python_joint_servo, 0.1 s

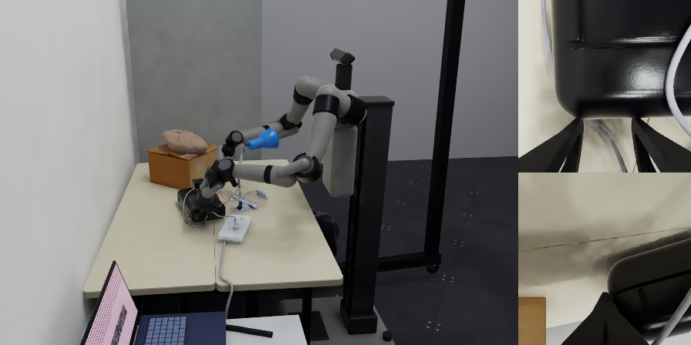R joints -13 43 -24 -106 -103 -44 -30, 518 -168 39, 55 19 -81, -4 98 21, 0. L joints -24 29 -31 -92 -17 38 -64, 529 105 40, 13 -42 -90, -96 -27 -1, 40. Camera 499 1796 828, -10 -93 -34, -99 11 0
right.servo_j([-0.227, 0.745, -0.414, -1.848, -1.806, -0.762, -0.525])
right.gripper.move(0.000)
left.servo_j([-0.427, 0.510, -0.545, -1.609, -0.302, 0.655, -1.124])
left.gripper.move(0.040)

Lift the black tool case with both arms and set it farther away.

right.servo_j([-0.221, 0.759, -0.409, -1.853, -1.800, -0.756, -0.512])
left.servo_j([-0.428, 0.511, -0.551, -1.607, -0.301, 0.651, -1.131])
